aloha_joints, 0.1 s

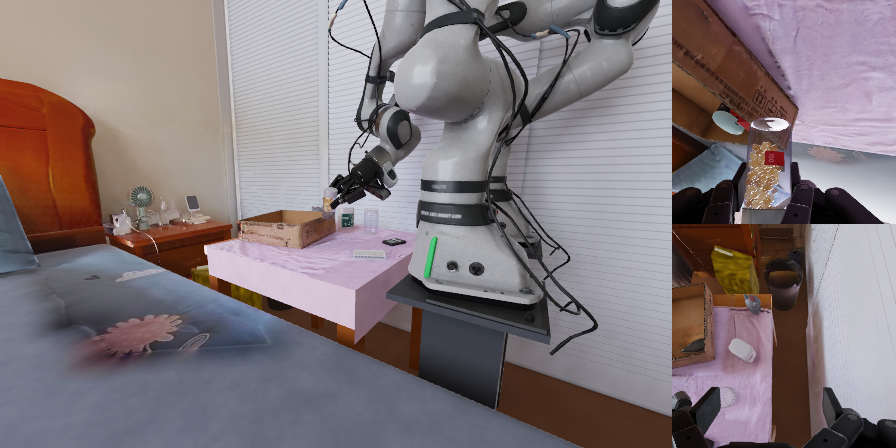R joints -2 -64 -9 -163 -7 128 -5, 350 -276 395, 48 -2 -88, -2 -100 1, 89. L joints -26 4 -20 -151 65 118 6, 375 83 136, 47 64 -61, -88 37 -29, 40. Camera -120 759 234, 56 -80 -19, -82 -57 0
[-0.450, 0.078, -0.355, -2.629, 1.141, 2.060, 0.100, 0.45, -0.039, -1.113, -0.159, -2.851, -0.119, 2.235, -0.087, 1.00]

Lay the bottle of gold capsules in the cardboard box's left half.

[-0.443, 0.080, -0.349, -2.623, 1.144, 2.066, 0.090, 0.00, -0.039, -1.113, -0.159, -2.851, -0.119, 2.235, -0.087, 1.00]
